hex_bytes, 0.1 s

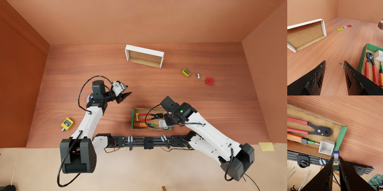R 161 769 89, 0 100 0, 96 0 26, 13. L -97 732 264, 78 43 46, 51 0 -86, 44. Camera 878, 0 95 30, 100 0 0

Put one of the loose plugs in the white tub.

7F07B280580580785DFFF80080080080080080087F
